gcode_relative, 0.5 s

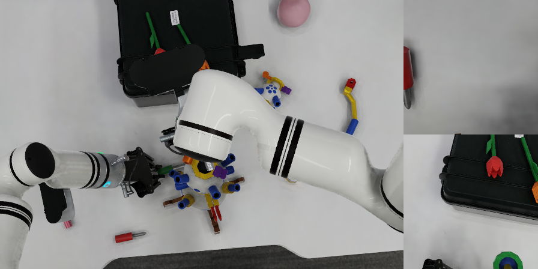R 389 36 177, 25 7 -97, 28 -96 1, 9. L 352 105 21, 12 -48 -87, 97 25 0, 14. Camera 160 27 977, 27 -1 -96, -5 -100 0

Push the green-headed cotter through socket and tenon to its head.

T1 G91 G1 X0.0 Y0.0 Z0.0 A0.0 B0.0 C0.0 S0.0
T2 G91 G1 X3.4 Y-13.3 Z0.1 A0.0 B0.0 C0.0 S0.0
